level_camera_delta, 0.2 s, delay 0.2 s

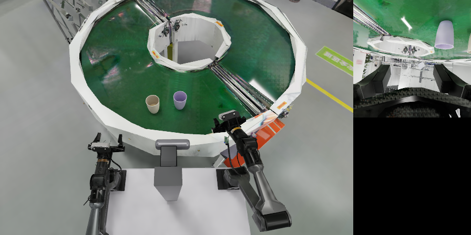R 236 783 428, -21 51 83, -94 13 -31, 64. L -315 845 356, -2 10 99, -99 -17 0, 85. Camera 1021, 1 88 48, 100 -1 0

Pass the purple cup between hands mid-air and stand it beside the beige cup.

R433483608476475493484
